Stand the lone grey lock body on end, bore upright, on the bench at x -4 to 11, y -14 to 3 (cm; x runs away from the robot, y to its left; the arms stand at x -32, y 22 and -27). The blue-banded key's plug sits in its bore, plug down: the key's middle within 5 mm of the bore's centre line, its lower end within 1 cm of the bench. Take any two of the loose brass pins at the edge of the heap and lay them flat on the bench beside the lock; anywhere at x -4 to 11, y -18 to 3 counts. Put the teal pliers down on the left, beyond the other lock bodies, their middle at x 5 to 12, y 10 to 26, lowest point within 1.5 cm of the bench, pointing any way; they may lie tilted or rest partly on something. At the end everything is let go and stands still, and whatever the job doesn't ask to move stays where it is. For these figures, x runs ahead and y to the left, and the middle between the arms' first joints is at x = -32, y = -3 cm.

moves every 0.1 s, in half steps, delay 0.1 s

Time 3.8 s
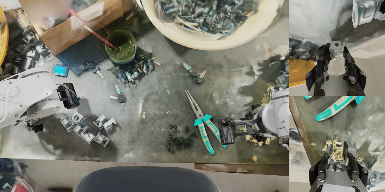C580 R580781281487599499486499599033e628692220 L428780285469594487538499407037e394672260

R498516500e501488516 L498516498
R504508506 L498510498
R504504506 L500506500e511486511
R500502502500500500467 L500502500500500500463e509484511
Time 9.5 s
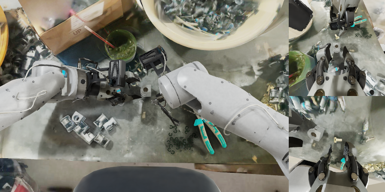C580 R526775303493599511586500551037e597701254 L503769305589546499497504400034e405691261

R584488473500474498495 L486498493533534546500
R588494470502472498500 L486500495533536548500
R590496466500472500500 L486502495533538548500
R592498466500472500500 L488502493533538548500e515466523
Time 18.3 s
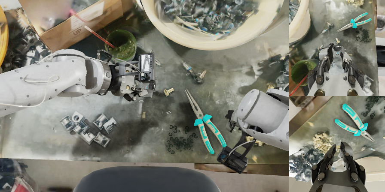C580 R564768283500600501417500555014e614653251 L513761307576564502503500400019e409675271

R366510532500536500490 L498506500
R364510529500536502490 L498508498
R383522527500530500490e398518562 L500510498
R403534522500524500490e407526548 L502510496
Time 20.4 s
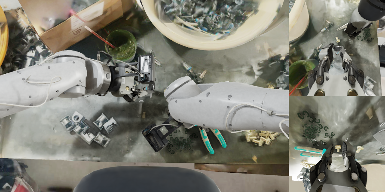C580 R533781290501600501440500580028e588666270 L513764307577563502503499400019e410677270

R506450500502516504530 L492504500499500488490
R512454499502532508530 L490504501501500480490
R522472493503550512519 L484508501501498478490
R525488490503562516500 L486508501501498476490
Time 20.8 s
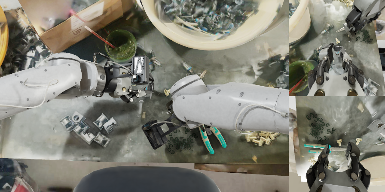C580 R534773289496600503459496591057e595663267 L512764306584554502503499400019e409680269

R531496484501566516500 L486512503501498476490
R531498484503568516500e573532453 L486516503501498476490
R529498484503568516500e571536447 L492518500501500480490
R527498478501568518500 L494518498499500484490
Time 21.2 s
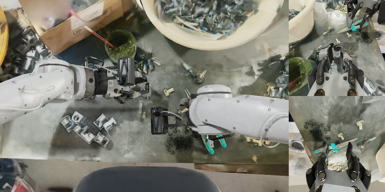C580 R540773287488599510508490599057e607666259 L509766306592539503503500400019e409686266

R527498480501566516500 L498514500499500490490
R527498480501566516500 L498512500
R527498482501566518500 L502504500500500498521
R527498482501566518500e546536437 L502500500500500498521
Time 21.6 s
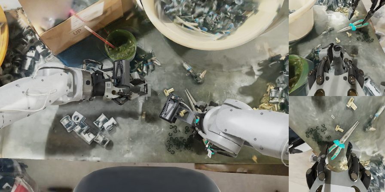C580 R545772284484597520555492583057e618671249 L509769306594535503503499400021e411690266

R527498482503566516500e540538437 L502496500500500498518
R525498480501566516500
R517500483501548512500
R511500489500530508500
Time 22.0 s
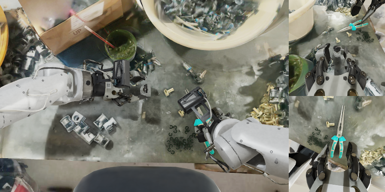C580 R549772282485595529586498552057e624676239 L509769306594535503503499400039e411690266

R503500492500514506500
R502498496
hold
hold
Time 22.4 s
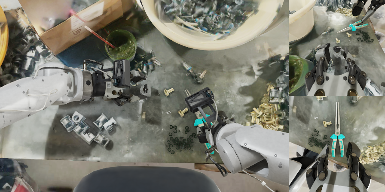C580 R550772281485594530589500546057e625678236 L509768306594534503503499400039e410690266

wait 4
R498504500 L490490501
R500508500 L480478499
R500522500 L456458499500496502500
R502530500 L437446494500494504500
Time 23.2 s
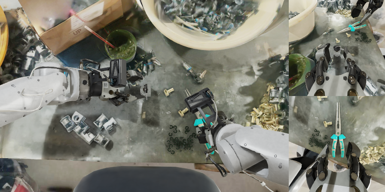C580 R549773281484594530589500546057e625678237 L505764306594534503504499400039e405686263

R502536496 L409452484498486506500
R502536496 L390462473497480510500
R502532496 L377470462495474512500
R502526498 L379466461497472512500e407454390
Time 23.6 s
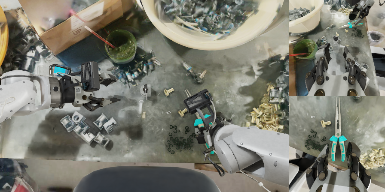C580 R549780281484594530589500546057e624681238 L481755300589542516519498402039e386674248

R502520498 L379470459495474512500e420456379
R502516498 L379468463497474512500
R502510498 L379468463497474512500
R502506500 L377468464497472512500
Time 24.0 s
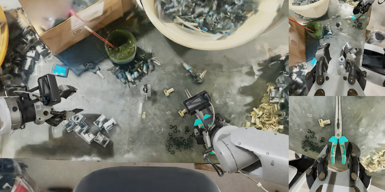C580 R549782280484594530589500546057e623682238 L460749294582549529535497406039e374666228

R502504500500500498460 L379472461495472512500
R502504500500500498460 L381472461495474512500
R502502500500500498460 L410478474497480510500
R502502500500500500460 L439484486500486508500
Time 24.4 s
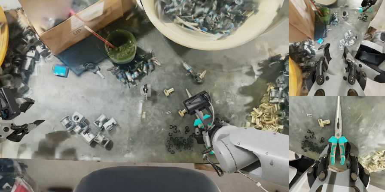C580 R549782281485594530589500546047e623682238 L438745287572556541551498414039e371658207

R502502500500500500460e502508494 L474490494500494502500
L490498499
R502490500
R502476500
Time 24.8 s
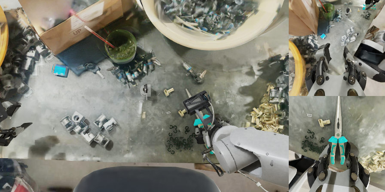C580 R550782280485594530589500546047e624682237 L434743285570557542553498415039e371656202

R498444502
R496420504
R497428508
R497448508
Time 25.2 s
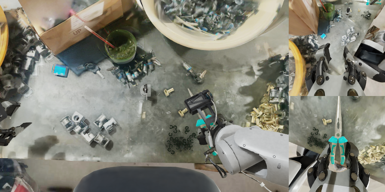C580 R550771280485595529589500546047e625678236 L434743286570557543553498415039e371656202

R498474506
R496486506
R498494504
R498494502
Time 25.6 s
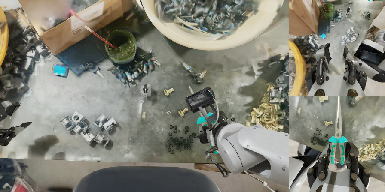C580 R550768280485594529589500546047e626677235 L434743286570557543553498415039e371656202

R498494502
R498494502
R498496502
hold
hold
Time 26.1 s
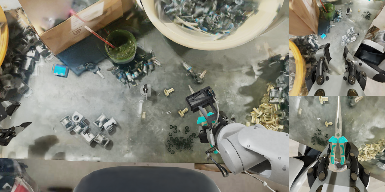C580 R549767280485594530589500546047e626676235 L434743286570557543553498415039e371656202

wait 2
R482474507
R467446512
R420440529502482502490
R390452539502468500490
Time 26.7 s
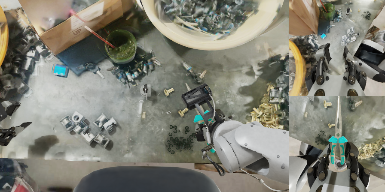C580 R543760282484595528587500549047e622676241 L434744286570557543553498415039e371656202

R369472546502458500490
R359488551502450502490e406520594
R357498549502448500490e395526583
R355500547500450500490
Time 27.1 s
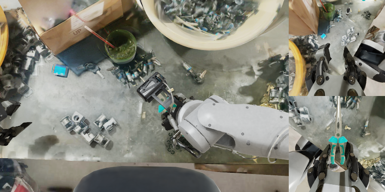C580 R513757292475594521562500578047e603677260 L434744286570557543553498415039e371656202

R355498545500450500490
R357498547502452502490
R359500547502452502490e370518540
R363502547500454500490e361522527
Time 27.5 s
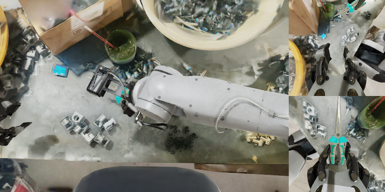C580 R487757302468594510530500596047e579680270 L434744286570557543553498415039e371656202

R384522535500466500490
R406538528500474500490
R441568516500484500490
R465586510
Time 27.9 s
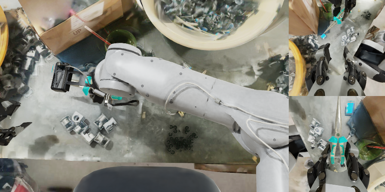C580 R471766307466594506513499599047e560685271 L434744286570557543553498415039e371656202

R482596501
R486592501
R492562499e467540480
R498534496e483526485
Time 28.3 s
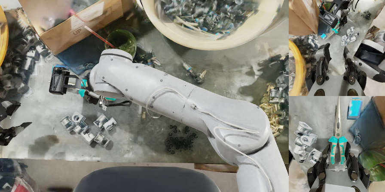C580 R469781308467594506513499599047e552691268 L434744286570557543553498415039e371656202

R496510498498500500515
R498502500500500500515
R498500502500500500514
hold
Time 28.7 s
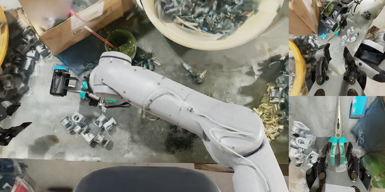C580 R468782307467594505513499599060e551693267 L434744286570557543553498415039e371656202

hold
hold
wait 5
R500484500
R500470500
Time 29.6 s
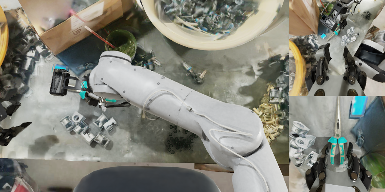C580 R468780307467594505513500599061e553692268 L434744286570557543553498415039e371656202

R508438500
R516414499
R532396502
R546392499
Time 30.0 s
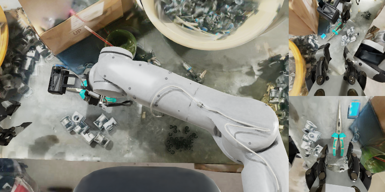C580 R471767306468595504513500599061e559687270 L434744286570557543553498415039e371656202

R542418501e563480506
R530444502e542494501
R514476499
R504490500
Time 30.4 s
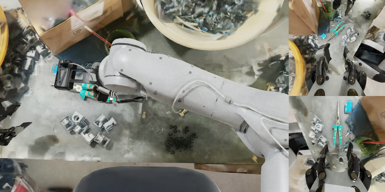C580 R478755306467594505513500599061e568683271 L434744286570557543553498415039e371656202

hold
hold
hold
hold
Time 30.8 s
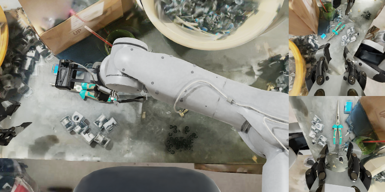C580 R478755306467594505513499599061e568683271 L434744286570557543553498415039e371656202

hold
hold
hold
hold
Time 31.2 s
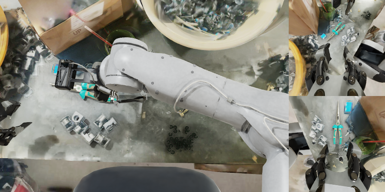C580 R478754306467594505513499599061e568683271 L434744286570557543553498415039e371656202

hold
hold
hold
hold
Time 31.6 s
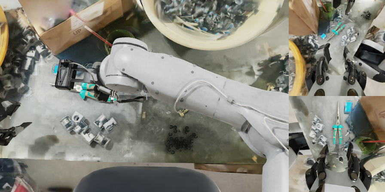C580 R478754306467594505513499599061e568683271 L434744286570557543553498415039e371656202

done
